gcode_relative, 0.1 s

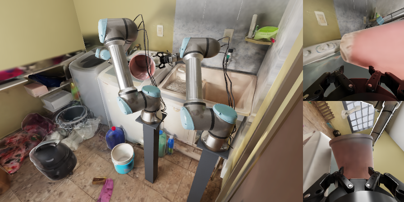R 484 473 1001, -56 81 -16, 10 26 96, 88. L 403 678 963, 71 -55 -45, -64 -76 -8, 87. Camera -656 -177 1442, 71 42 -56, 51 -86 0

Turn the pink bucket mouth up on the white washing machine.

T1 G91 G1 X-0.2 Y-0.7 Z0.5 A0.2 B-0.6 C0.2 S87.6
T2 G91 G1 X-0.9 Y-0.3 Z0.4 A0.0 B0.0 C0.0 S87.3
